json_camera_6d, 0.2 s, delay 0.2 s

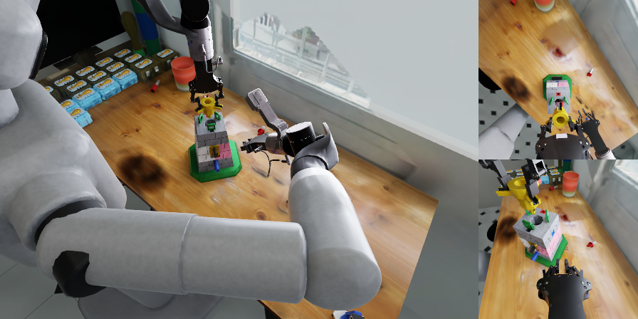R 30 -53 793, -46 -7 89, 80 -47 37, 14. L -89 -165 719, 1 64 77, 97 -18 14, 42. Camera 735, 0 -62 -78
{"right": {"position": [0.030, -0.053, 0.793], "rotation": [-0.388, -0.880, -0.273, 0.801, -0.469, 0.372], "gripper": 0.014}, "left": {"position": [-0.089, -0.165, 0.719], "rotation": [-0.227, -0.749, 0.622, 0.974, -0.182, 0.137], "gripper": 0.042}}

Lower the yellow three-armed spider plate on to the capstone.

{"right": {"position": [0.030, -0.053, 0.793], "rotation": [-0.389, -0.880, -0.274, 0.800, -0.469, 0.373], "gripper": 0.015}, "left": {"position": [-0.089, -0.155, 0.730], "rotation": [-0.226, -0.755, 0.616, 0.974, -0.182, 0.135], "gripper": 0.000}}
